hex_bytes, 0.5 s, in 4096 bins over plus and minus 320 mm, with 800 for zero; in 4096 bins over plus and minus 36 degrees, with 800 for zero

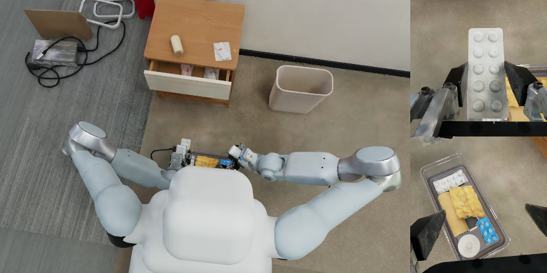R 109 1314 328, -50 80 34, 52 -4 86, 94. L -85 1360 370, 11 75 65, 99 0 -16, 43. Camera 1549, 1 95 31, 100 -1 0

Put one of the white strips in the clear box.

8008008008008008001566A08608A780C8107F3B75
